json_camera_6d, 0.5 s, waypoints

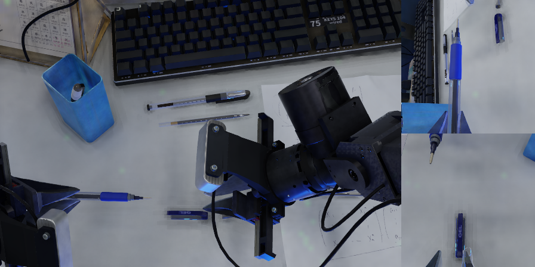R 16 79 717, -74 31 60, 7 -85 52, 17. L -151 74 689, 71 -25 66, 1 94 35, 9. Camera 715, -6 -52 -85
{"right": {"position": [0.016, 0.079, 0.717], "rotation": [-0.669, -0.428, -0.607, 0.066, -0.849, 0.525], "gripper": 0.017}, "left": {"position": [-0.151, 0.074, 0.689], "rotation": [0.704, 0.239, -0.669, 0.013, 0.937, 0.348], "gripper": 0.009}}

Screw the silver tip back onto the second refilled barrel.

{"right": {"position": [0.050, 0.090, 0.745], "rotation": [-0.643, -0.422, -0.639, 0.037, -0.851, 0.524], "gripper": 0.018}, "left": {"position": [-0.151, 0.074, 0.689], "rotation": [0.704, 0.239, -0.669, 0.013, 0.937, 0.348], "gripper": 0.000}}
